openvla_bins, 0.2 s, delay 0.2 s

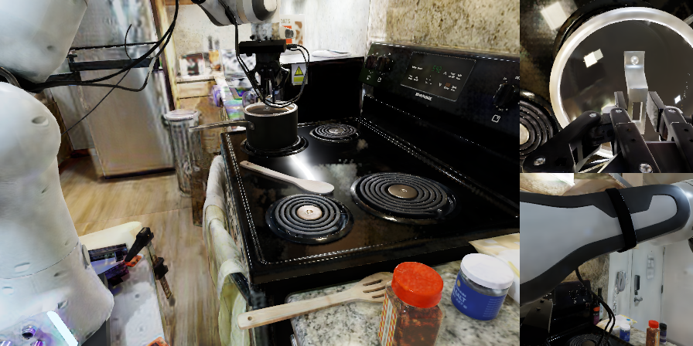R 31 -240 1001, 6 90 44, -95 -7 29, 27. Camera 394, -6 -89 -45

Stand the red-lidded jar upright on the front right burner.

128 114 116 128 131 129 249
